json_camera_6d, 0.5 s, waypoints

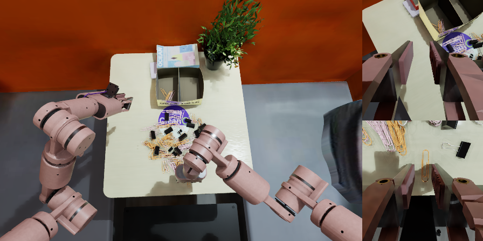R 25 208 893, -2 34 94, 100 -2 3, 21. L -175 -69 801, 24 -18 95, 89 43 -14, 20. Camera 943, 2 -34 -94
{"right": {"position": [0.025, 0.208, 0.893], "rotation": [-0.025, -0.940, 0.339, 1.000, -0.018, 0.025], "gripper": 0.021}, "left": {"position": [-0.175, -0.069, 0.801], "rotation": [0.380, -0.886, -0.267, 0.893, 0.427, -0.143], "gripper": 0.020}}

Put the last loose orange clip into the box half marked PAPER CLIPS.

{"right": {"position": [0.025, 0.210, 0.899], "rotation": [-0.026, -0.941, 0.336, 0.999, -0.018, 0.029], "gripper": 0.022}, "left": {"position": [-0.175, -0.069, 0.801], "rotation": [0.379, -0.886, -0.266, 0.894, 0.426, -0.143], "gripper": 0.022}}
